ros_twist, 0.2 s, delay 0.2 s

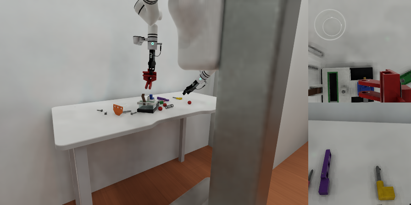R 355 -303 61, 71 4 -71, 6 -100 0, 41. L 379 -6 213, 2 1 -100, 61 -79 0, 23. Camera -428 576 273, 78 -58 -24, -60 -80 0

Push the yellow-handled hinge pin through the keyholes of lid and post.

right_twist: {linear: {x: 0.000, y: 0.000, z: 0.000}, angular: {x: 0.00, y: 0.00, z: 0.00}}
right_gripper: {position: 0.042}
left_twist: {linear: {x: -0.014, y: -0.015, z: -0.026}, angular: {x: 0.00, y: 0.04, z: 0.04}}
left_gripper: {position: 0.010}
